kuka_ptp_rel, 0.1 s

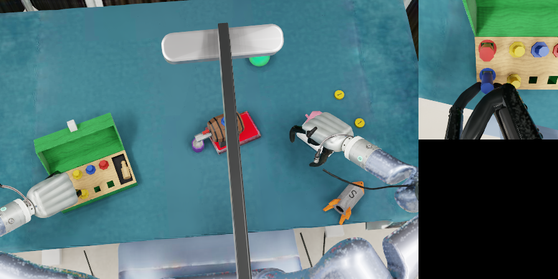R joints 33 -57 5 -94 -100 44 19, 344 -242 116, -23 51 -83, 86 51 7, 66, tips -14 83 132, -24 138 147, -25 78 85, -39 80 71, -56 81 63. L joints -28 -72 13 -53 126 80 17, 305 366 62, 0 0 -100, 29 -96 0, 17, tips 29 95 117, 53 114 138, 40 78 77, 54 79 64, 69 81 54. Camera -60 29 1331, 35 -3 -94, -9 -100 0

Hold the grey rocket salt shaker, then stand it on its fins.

R: PTP_REL {A1 -1.49, A2 0.70, A3 -1.33, A4 0.61, A5 -2.11, A6 1.80, A7 -0.16}
R: GRIP(62.9)
L: GRIP(0.0)
